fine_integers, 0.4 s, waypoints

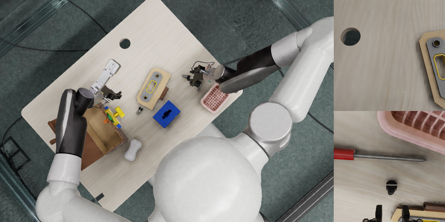R 281 -255 66, 38 21 -90, -49 87 0, 28. L 463 28 104, 6 -40 -92, -98 -19 1, 69. Camera 182 -22 1421, 5 -4 -100, -67 -74 0
28099,-25500,6584,-6878,26112,1521,2779,46303,2772,10437,21851,-18050,4442,6892

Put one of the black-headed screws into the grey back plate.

28648,-25259,1873,-6582,26215,1432,2810,46303,2770,10430,21843,-18061,4446,6920
